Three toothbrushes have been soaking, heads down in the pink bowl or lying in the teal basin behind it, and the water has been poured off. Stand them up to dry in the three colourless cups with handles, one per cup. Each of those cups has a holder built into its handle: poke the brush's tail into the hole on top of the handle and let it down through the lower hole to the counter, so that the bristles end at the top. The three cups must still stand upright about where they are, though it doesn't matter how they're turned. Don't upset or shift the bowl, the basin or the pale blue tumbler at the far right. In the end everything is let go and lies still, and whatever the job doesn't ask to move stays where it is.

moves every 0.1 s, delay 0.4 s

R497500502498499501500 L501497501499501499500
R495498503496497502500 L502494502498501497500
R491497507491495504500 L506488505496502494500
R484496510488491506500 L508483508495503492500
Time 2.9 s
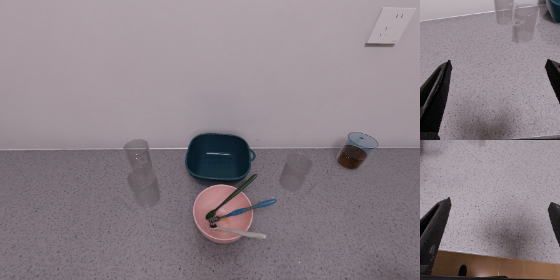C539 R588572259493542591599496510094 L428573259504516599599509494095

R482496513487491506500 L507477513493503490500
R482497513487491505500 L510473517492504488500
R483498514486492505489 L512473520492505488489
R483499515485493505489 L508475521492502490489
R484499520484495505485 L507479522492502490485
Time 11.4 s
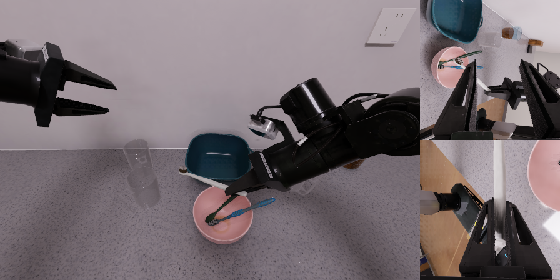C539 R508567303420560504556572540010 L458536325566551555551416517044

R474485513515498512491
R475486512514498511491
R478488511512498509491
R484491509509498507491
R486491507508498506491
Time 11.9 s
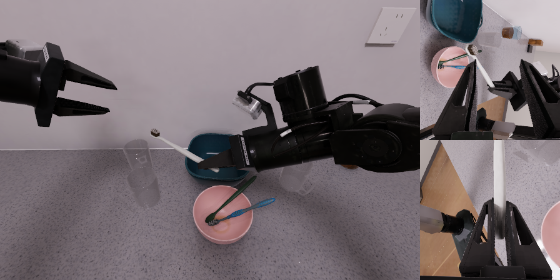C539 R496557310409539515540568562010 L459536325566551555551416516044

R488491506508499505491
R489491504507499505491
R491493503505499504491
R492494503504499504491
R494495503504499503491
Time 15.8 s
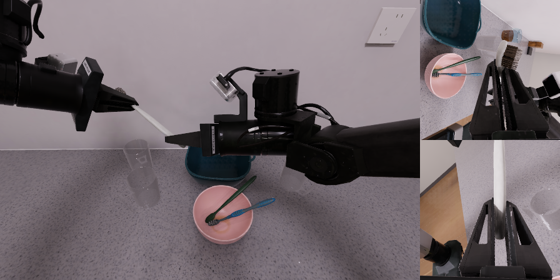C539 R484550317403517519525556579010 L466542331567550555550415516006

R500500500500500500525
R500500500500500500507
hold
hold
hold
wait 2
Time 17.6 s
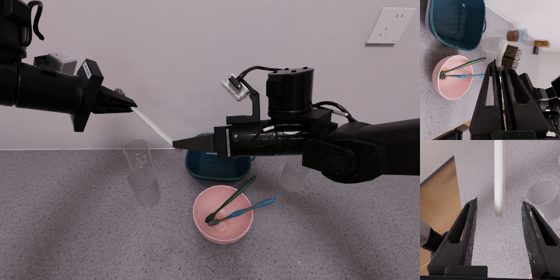C539 R492552314404524516526550583042 L465543331564552557557419510006

R521514500509493485500 L495511512509501513495
R521516500509493484500 L496511511509502512495
R520517500509493484500 L496511511509502512495
R520517500509493484500 L495511511509502513495
R521517500508493484500 L495511510508502513495
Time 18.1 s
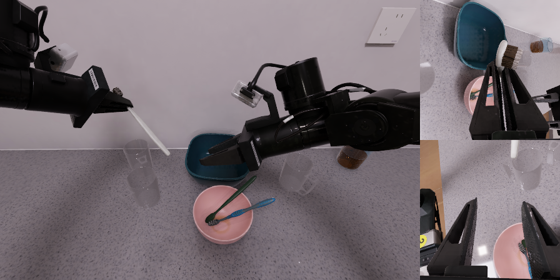C539 R502558312412546508523529593042 L460547338552554566574433496006

R521517500508493484500 L495510510508501512495
R520517500509493484500 L495510510509501513495
R520517499509493484500 L496510509509502513495
R520517499509493484500 L496510509509502512495
R520517499509492484500 L495510509509502512495
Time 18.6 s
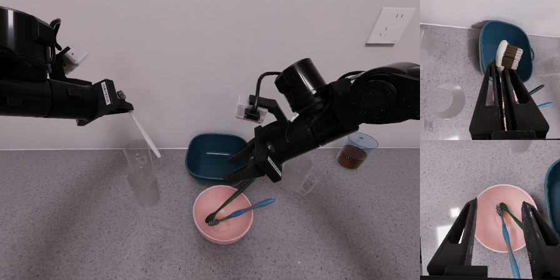C539 R512566311427568506514507599042 L458551343542553574587453484006

R520517498509492484500 L494510509509502513495
R520516497509492484500 L494510508509502513495
R519516496509492484500 L495510508509501513495
R518514496508492486500 L495511507508501512495
R516512496507493488500 L496510506507501510495
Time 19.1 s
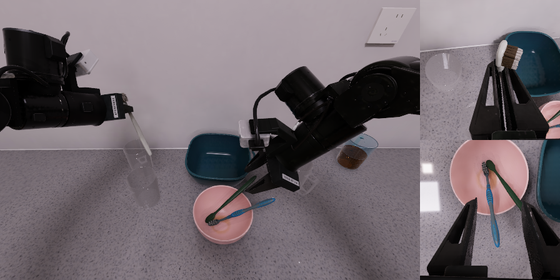C539 R523575312448585511500487599042 L455555348534547581594477475006

R512509497506495490500 L497508505505501507495
R508508498505496493500 L498507503503501505495
R505507499504497494500 L497507502502500504495
R505507499503497495500 L497506502502500504495
R504507499503497496500 L498506502502500503495
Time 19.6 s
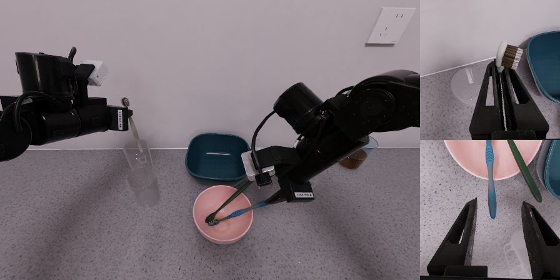C539 R531582310468593517484477596042 L453559352527541587596499471006

R504506500502498497500 L498505502
R502505500502498497500 L499506501501500502495
R501506501502499498500 L499506501
R500506500 L499506500
R500504499 L499504500
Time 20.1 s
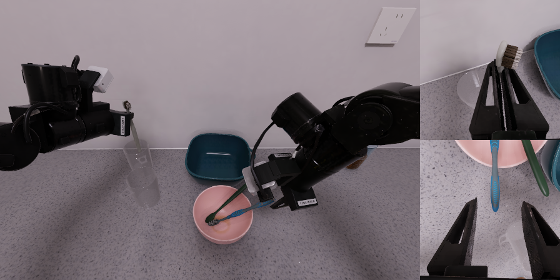C539 R534586310475595521478474594042 L452561353526539588595504470006

hold
hold
hold
hold
L499503501
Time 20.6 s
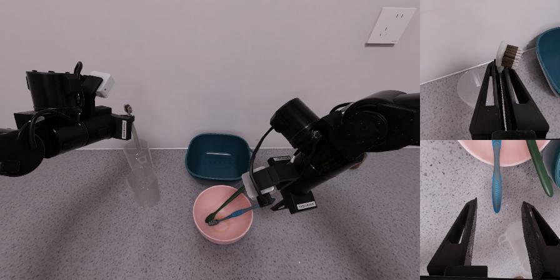C539 R534587311476595522477473593042 L452563353526538589595505470006

L500506501
L500506500499500499495
L500507500
L500506500
L500506500
L499507500
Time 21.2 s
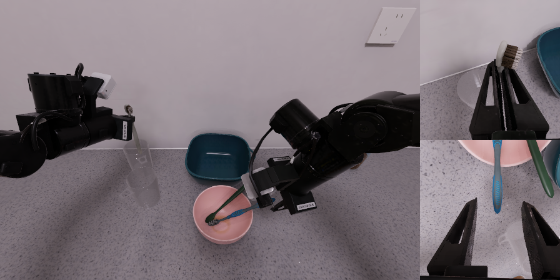C539 R534588310476595522477472593042 L452564353526538589595506470006

L499507500
L499507500
L500508500
L500508501
L499508500
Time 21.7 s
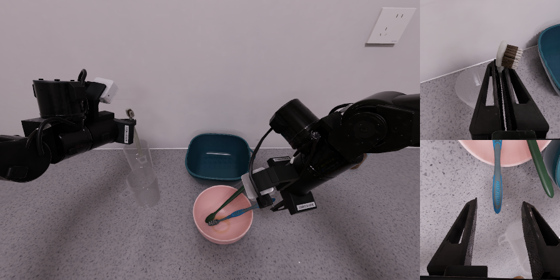C539 R534588310476595522477472593042 L452567353526538589595506470006

L499508500
L499507500
L500507500
L500508500
L500508500
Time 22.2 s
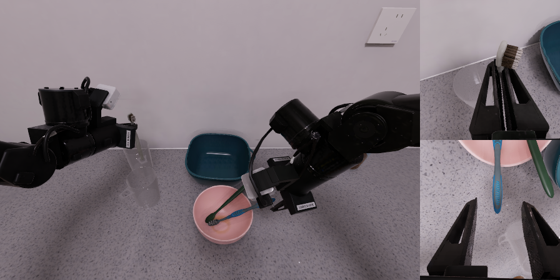C539 R534588310476595522477472593042 L452570353526539589595506470006

L499508500
L499508500
L499508500
L500507500500501500495
L500508500
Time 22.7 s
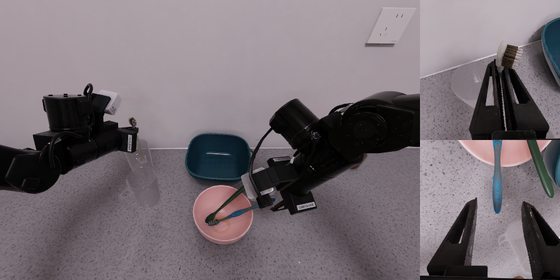C539 R534588310476595522477472593042 L452573354526539589595506470006

L499508500
L499508500
L499508500
L500507500
L500507500
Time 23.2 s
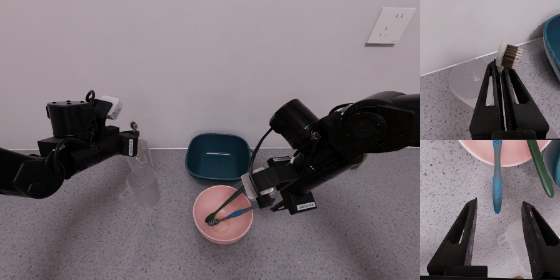C539 R534588310476595522477472593042 L452576354526538589595506470006

L499508500
L499508500
L499508500
L499508500
L500507500
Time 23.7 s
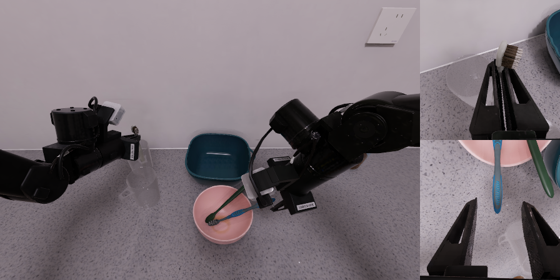C539 R534588310476595522477472593042 L452580354526538589595506470006

L500507500
L500508500
L499508501
L499508500
L499508500
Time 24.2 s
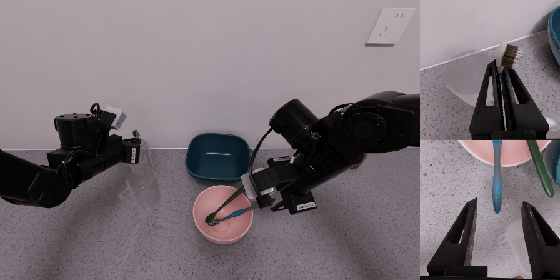C539 R534588310476595522477472593042 L452583354526538589595506470006

L500507500
L500507500
L499508500
L499508500
L499508500
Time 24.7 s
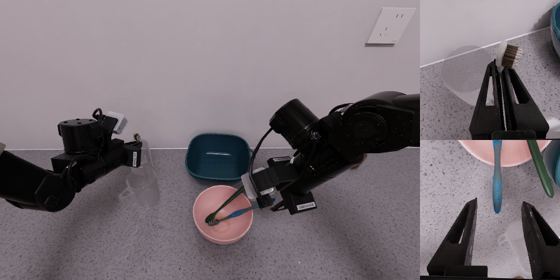C539 R534588310476595522477472593042 L452586354526538589595506470006

L500505500
hold
hold
hold
R500506502 L500500500500500500537
